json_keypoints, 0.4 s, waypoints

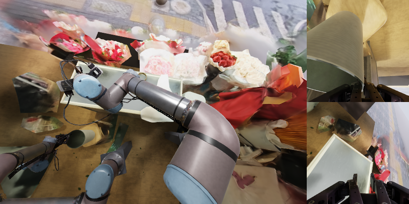R 549 341 258, 58 45 -68, 77 -3 63, 32. L 300 772 -271, 53 -56 -64, 67 74 -8, 6. Camera 205 46 773, 24 -16 -96, -22 -97 11
{"right": {"points": [480.3, 286.6, 340.3, 529.1, 341.6, 241.9, 569.5, 340.1, 275.0]}, "left": {"points": [235.7, 839.1, -194.7, 308.3, 781.9, -272.3, 291.0, 762.9, -270.3]}}

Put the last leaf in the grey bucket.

{"right": {"points": [480.3, 286.7, 340.4, 529.1, 341.7, 242.0, 569.5, 340.1, 275.0]}, "left": {"points": [234.7, 838.4, -215.8, 305.3, 779.1, -293.3, 291.8, 764.3, -291.6]}}
